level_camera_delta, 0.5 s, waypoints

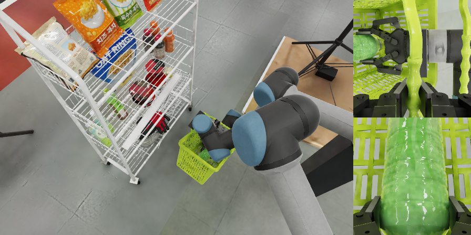R 180 1388 556, -54 56 -63, -76 0 65, 58. L 178 1108 556, 29 91 31, 61 -42 67, 8. Camera 1620, 0 86 50, 100 0 0

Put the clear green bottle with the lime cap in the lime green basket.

R500501497500500500460 L500500500500500500492
